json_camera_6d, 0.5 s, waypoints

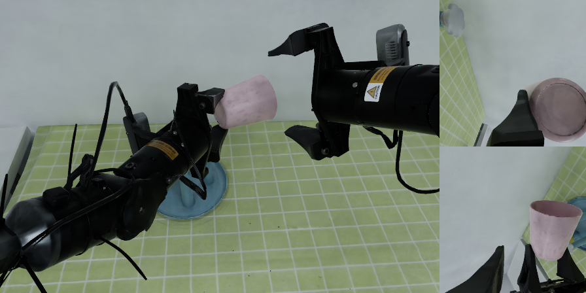R 91 -70 414, -49 -17 85, 27 90 34, 100. L -5 -54 488, 46 -52 72, -9 -83 -55, 57. Camera 575, -2 -67 -74
{"right": {"position": [0.091, -0.070, 0.414], "rotation": [0.829, -0.392, 0.398, 0.265, 0.903, 0.338], "gripper": 0.100}, "left": {"position": [-0.005, -0.054, 0.488], "rotation": [-0.884, -0.192, 0.427, -0.086, -0.829, -0.552], "gripper": 0.057}}

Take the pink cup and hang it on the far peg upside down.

{"right": {"position": [0.099, -0.062, 0.404], "rotation": [0.825, -0.399, 0.401, 0.287, 0.906, 0.311], "gripper": 0.100}, "left": {"position": [-0.021, -0.058, 0.486], "rotation": [-0.778, -0.601, 0.185, 0.434, -0.726, -0.533], "gripper": 0.017}}
